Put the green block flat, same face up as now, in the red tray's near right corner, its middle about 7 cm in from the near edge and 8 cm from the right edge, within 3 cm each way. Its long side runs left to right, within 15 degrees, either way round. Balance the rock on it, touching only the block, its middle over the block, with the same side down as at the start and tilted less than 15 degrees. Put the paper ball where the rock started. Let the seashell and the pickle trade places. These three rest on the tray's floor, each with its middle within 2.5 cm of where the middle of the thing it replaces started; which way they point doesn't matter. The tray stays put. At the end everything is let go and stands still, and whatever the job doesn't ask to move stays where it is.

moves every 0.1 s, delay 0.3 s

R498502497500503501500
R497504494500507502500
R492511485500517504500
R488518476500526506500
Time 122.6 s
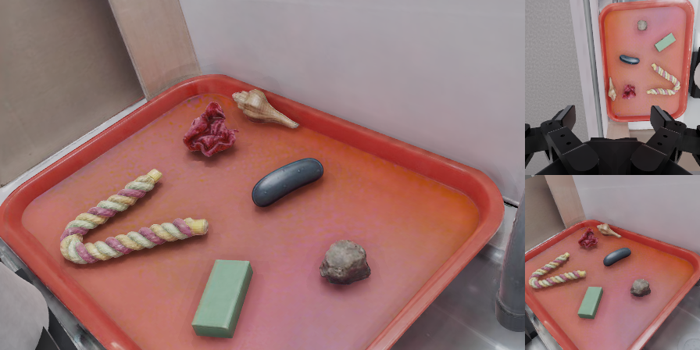C539 R488508368502600503423503436085e395426289

R482529465500537510500
R477536457499545512500
R474545451497555514500
R473552448496561515500
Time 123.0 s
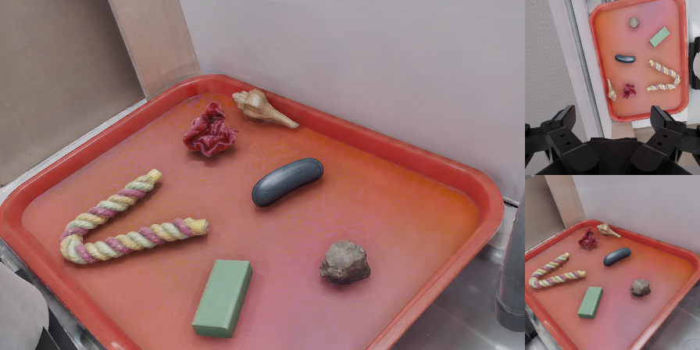C539 R487510365499600503414501449085e394427290

R473561447493567516500
R474568447490571517500
R479576450487573517500
R484582454485574517500
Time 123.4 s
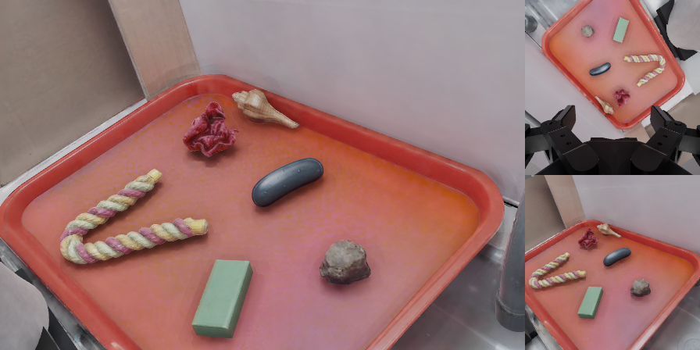C539 R482523351487599504401487501085e388428294

R489587459482571517500
R491589462481569518500
R494587468481563517500
R496585472482558517500
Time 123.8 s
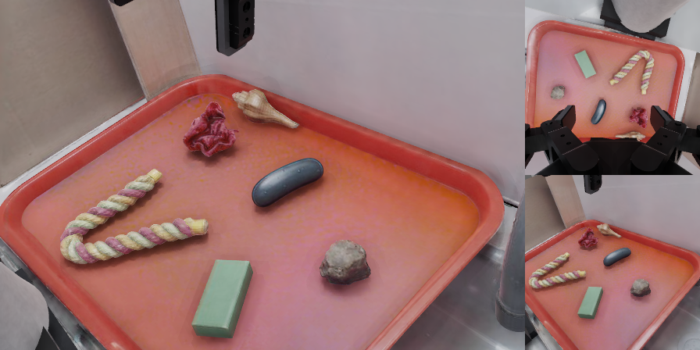C539 R476543336476597507430478568085e390426304

R498577479484548515500
R500569484486541514500
R502554490489530512500
R504541495492522509500
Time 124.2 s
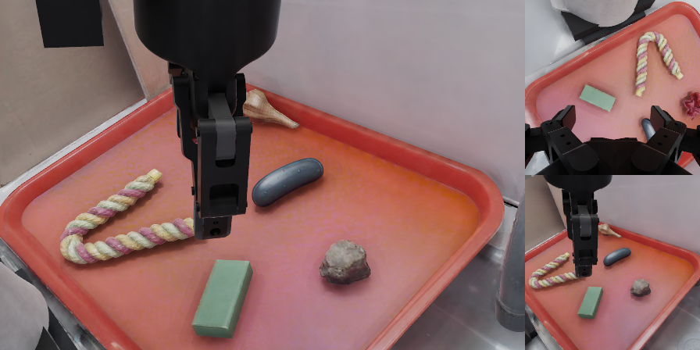C539 R475565325468595509488487598085e415418314

R505527499495514506500
R504517500498508503500
R503509501499505502500
R502506501499503501500
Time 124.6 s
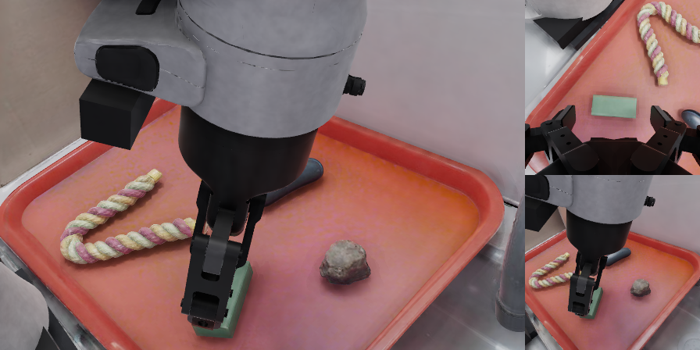C539 R474580321462592509518498598085e440419315

R501504501
R501504501
R500504501
R500504501
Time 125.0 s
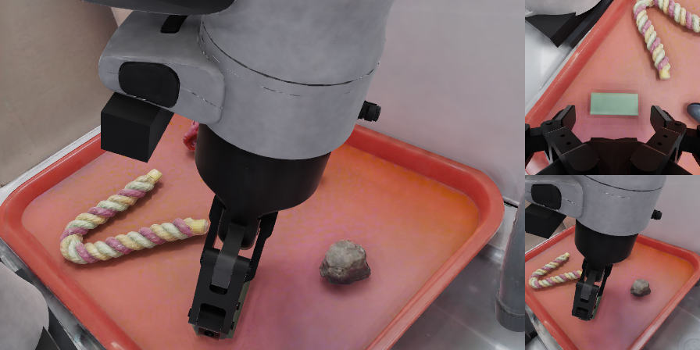C539 R475582321461591509522500598085e446421315

R500503500
hold
hold
hold
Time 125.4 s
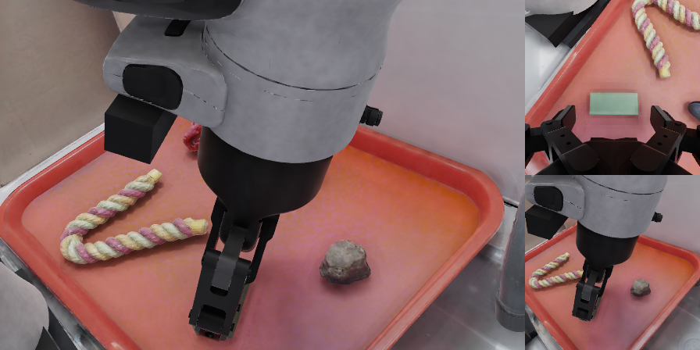C539 R475583321460591509523500597085e447421315

hold
hold
R498501501
R497502501
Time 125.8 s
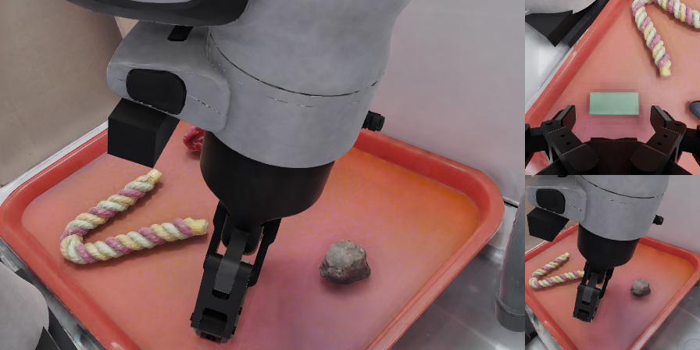C539 R475583321460591509524501597085e448421315

R494506502
R491509502
R489510502
R488510502
R491507501
R493504501
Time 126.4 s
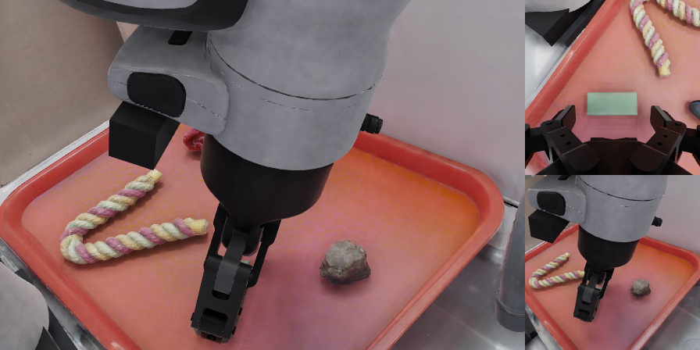C539 R475584322460591509524501597085e450422315

R495502500501498499460
R496501500501498499460
R496500500501498499460
R496500500501498500460
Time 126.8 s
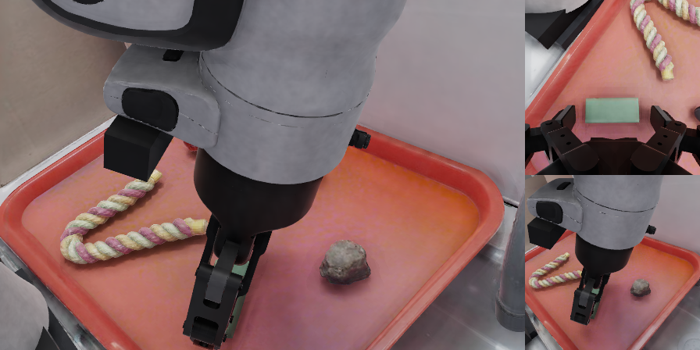C539 R473586323460591509525501597083e452423316

R496500500501498500460
R497500500501498500460
R497500500500499500460
R497500500500499500460
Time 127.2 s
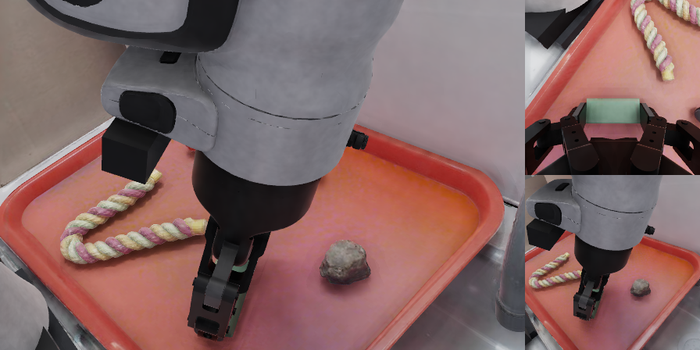C539 R473586323460591510524500597058e452423316

R497500500
R497500500
R497497500
R497493500
R498486499
R499480499500498500490
R502478495500488498490
R505478491500477497490
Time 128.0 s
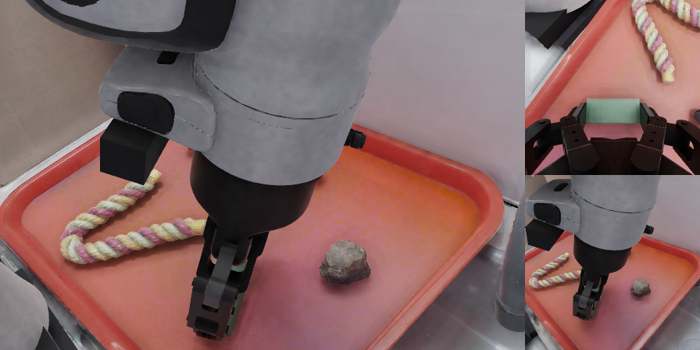C539 R472586323460591510523500597058e451422316

R509482484500461497490
R511486480499450498490
R512489477498445500490
R513491476497444503490
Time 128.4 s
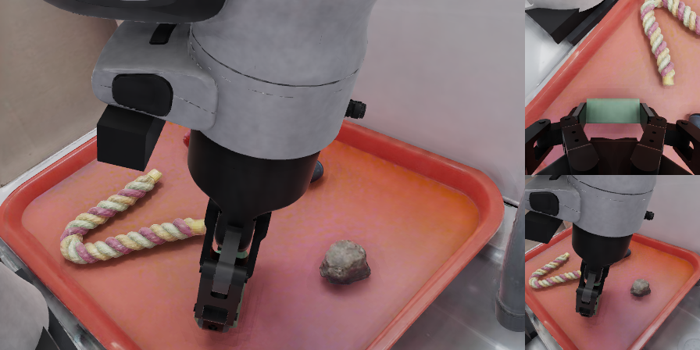C539 R474583322462592505510499600058e447421316

R513496479497454504490
R513500482496464505490
R510506486497478504490
R507512489497488504490
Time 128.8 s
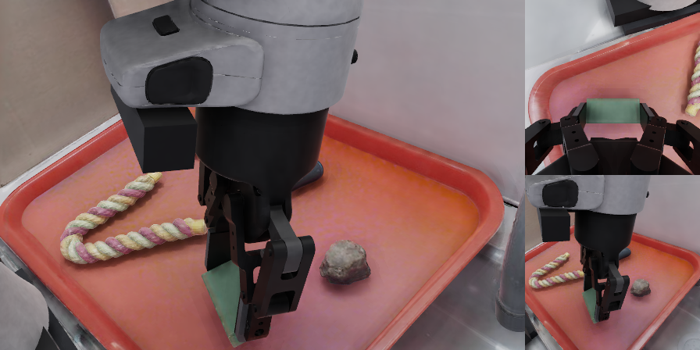C539 R477582317467593485457499590058e445420316

R506513491497494503490
R506513492497498502490
R507510493
R508506494
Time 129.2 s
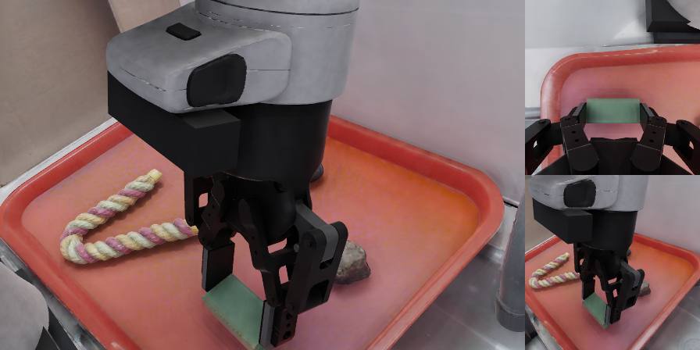C539 R478583315470592476436499577058e447421316

R508503494
R508501494
R508501494
R508500494
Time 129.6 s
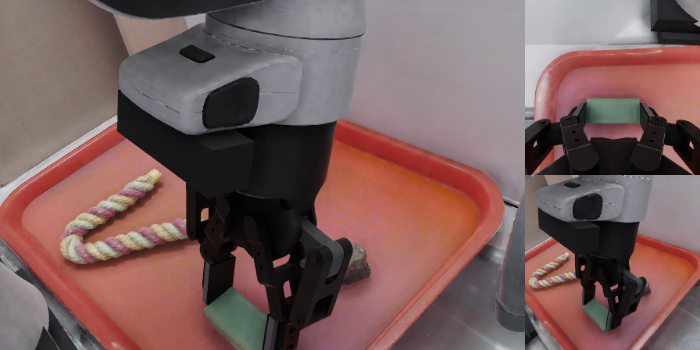C539 R477586314468592476435497576058e452423316

R506500495
R504500496
R501500498
hold
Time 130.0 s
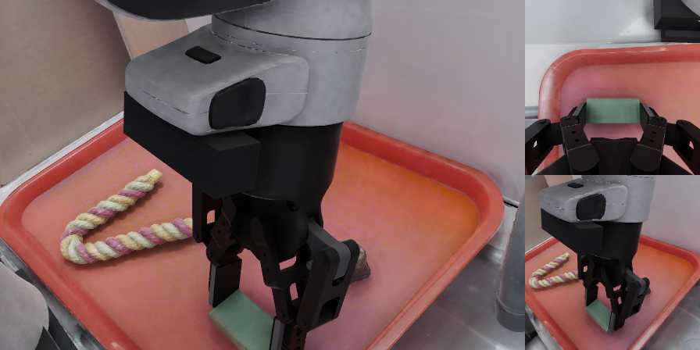C539 R479586314469592475435499576058e453423316

hold
hold
hold
R499499498
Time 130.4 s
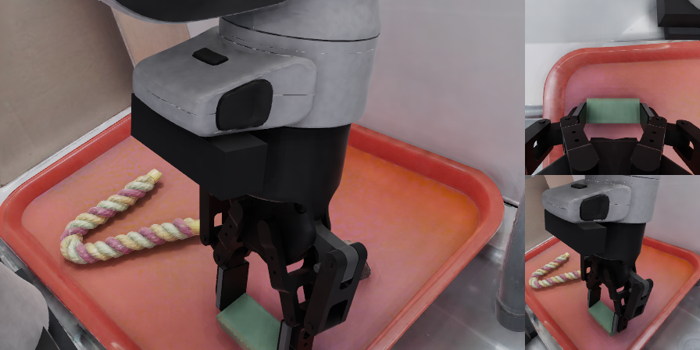C539 R480586313469591474436500577058e454423316

R499499498
hold
hold
hold
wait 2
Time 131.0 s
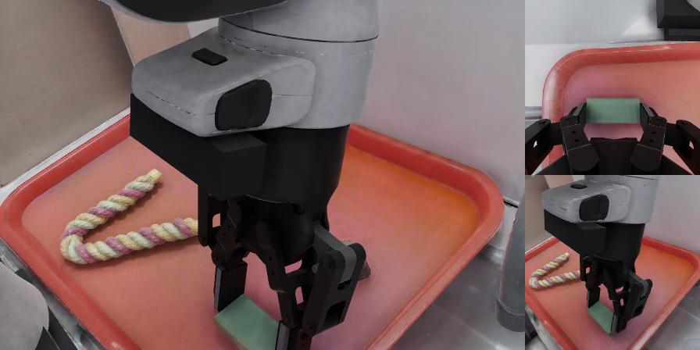C539 R479586313469591474436500577058e454423316

R501499500501500500527
R500499500501500500527
R501497501501500500527
R501495501501500500521
R503491503501500500512
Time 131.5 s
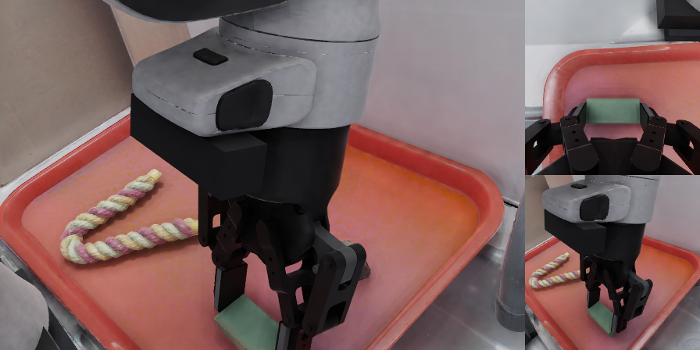C539 R479586313469591474436500577061e454423316

R504487504
R511485510501508498500
R517483516501514495500
R527482523502524493487
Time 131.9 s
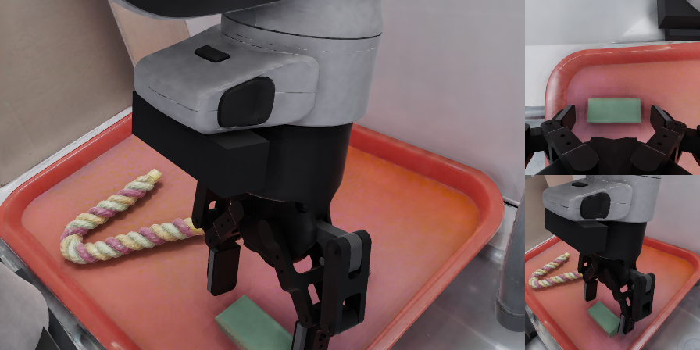C539 R480586313469591473436500577085e453423316

R534481527502532492487
R538482529503536493477
R540482529503537494486
R533488524503531497486
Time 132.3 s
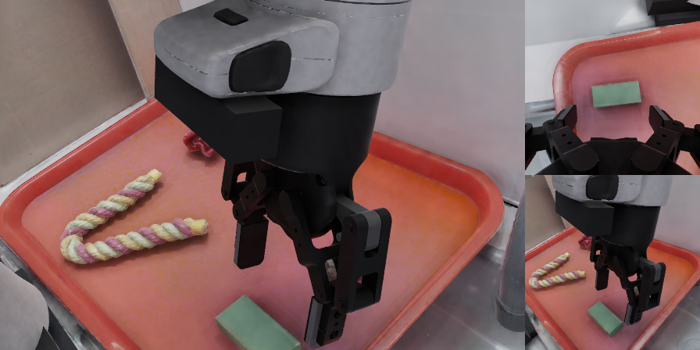C539 R486582316469593479449502586078e450422316

R525492520503525499494
R513500514502516500500
R504506510502509501500
R499509507501505502500
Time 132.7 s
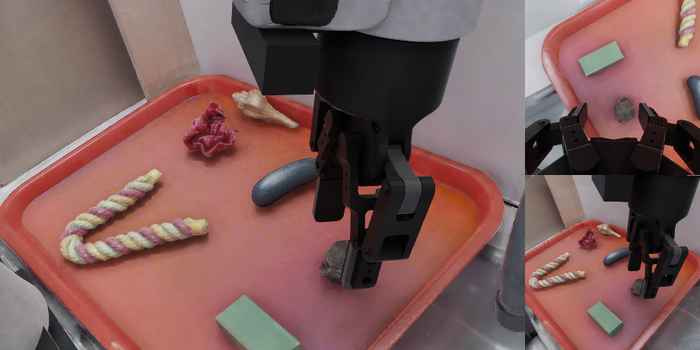C539 R497577322470595492481502598058e448421317

R498509506502503502500
R500507506502503501500
R501505506
R502504505
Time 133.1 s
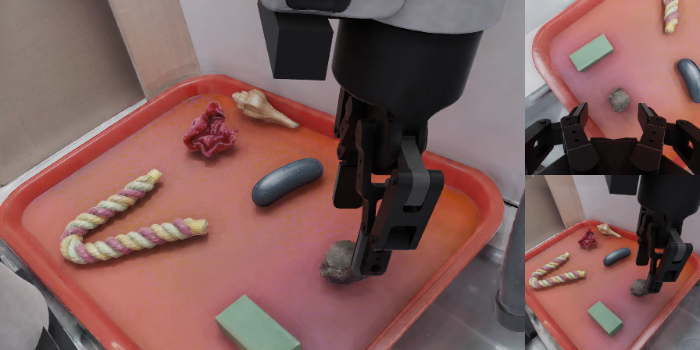C539 R499577323470595495490501599058e450422317

R502503505
R502503505
R502503504
R502503504
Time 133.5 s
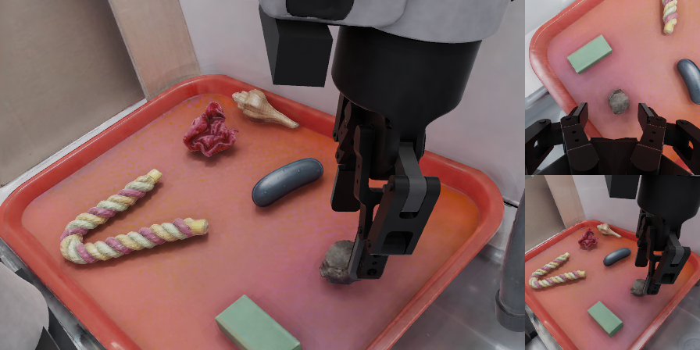C539 R498577324469595496491501600058e451422317

R502502502
R502502501
hold
hold
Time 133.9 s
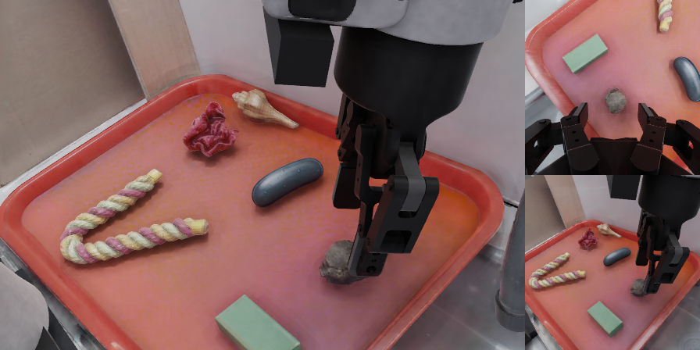C539 R499578325468595498493500600058e451422317

hold
hold
hold
hold
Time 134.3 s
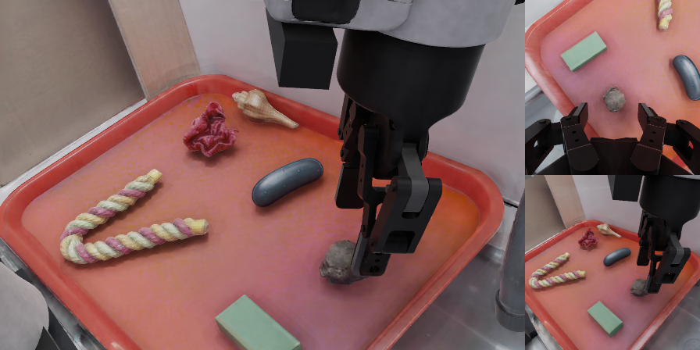C539 R499578325469595498492500600058e452423317

hold
R497500501
R496500501
R493504501499499500500
R491508501
R489515501
R488520500
R489520500
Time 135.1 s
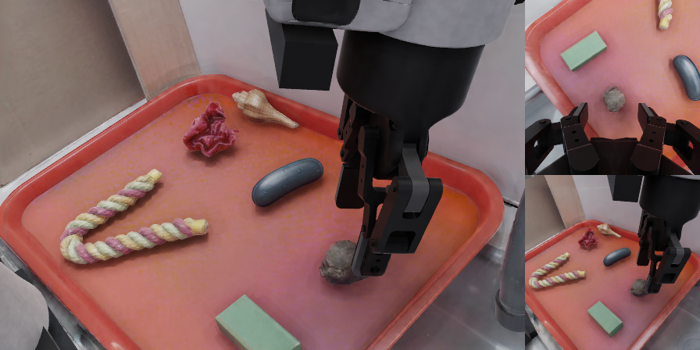C539 R499579325469595498492499600058e452423317

R491518499
R494511499
R496506499
R498502499499500500460
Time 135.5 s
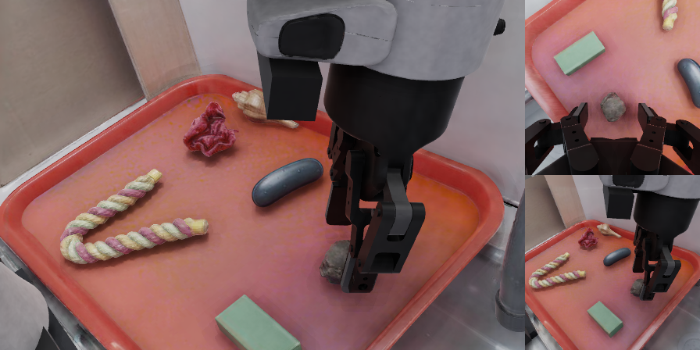C539 R496583325469595498492499600058e456424317

R499501499499500500460
R499500499499500500460
R499500499499500500460
R499500499499500500463
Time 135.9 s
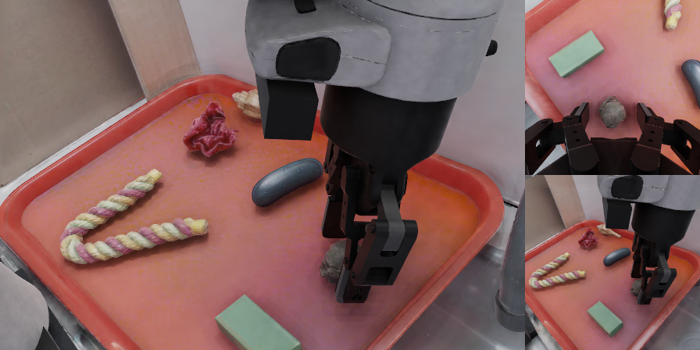C539 R496586325468595498492499600050e458425317

R499500499499500500470
R499500499499500500470
R499500499499500500470
hold
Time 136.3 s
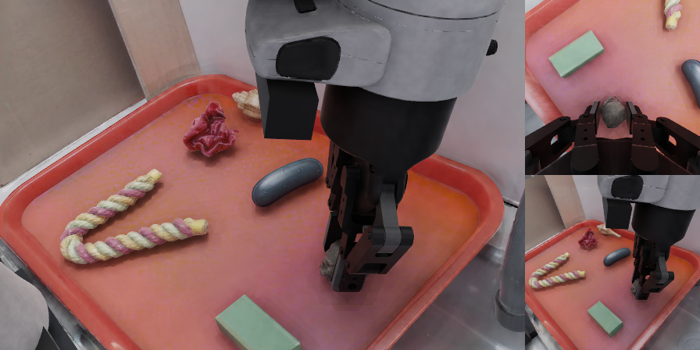C539 R496586325468595498492499600029e458425317

hold
hold
hold
hold
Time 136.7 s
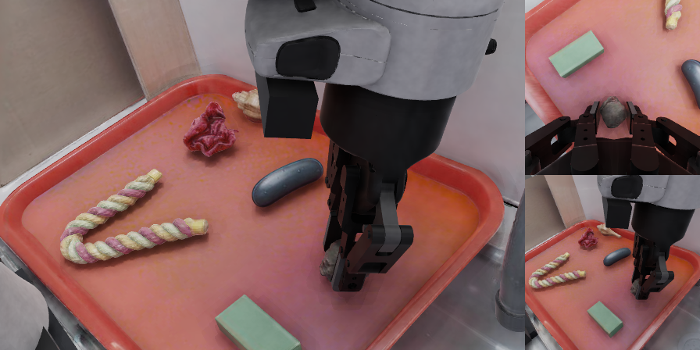C539 R496586325469595498491499600029e458425317

R499495499
R499490499
R498480498
R498471498
R491469494
R484470490
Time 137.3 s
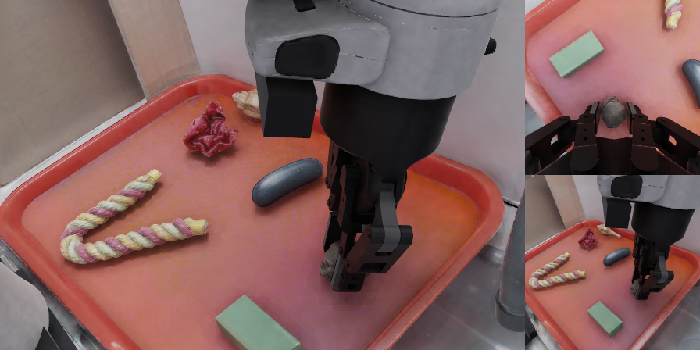C539 R496585325469595498492500600029e457425317

R473476482500501501490
R465481476501502501490
R461485473
R461487471501502501490
